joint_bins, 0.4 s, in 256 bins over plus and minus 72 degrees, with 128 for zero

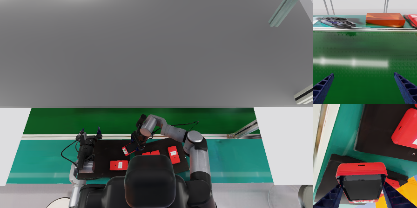R joints -70 -23 64 -78 -84 69 34, 305 96 94, -19 36 -91, -88 -47 0, 61. L joints 14 30 4 -102 24 6 82, 436 399 118, 96 4 -26, 4 -100 0, 103. Camera 58 -42 1281, 43 -2 -90, -4 -100 0

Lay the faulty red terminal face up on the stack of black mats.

132 143 134 122 165 114 197 109 128 128 128 128 128 128 128 255
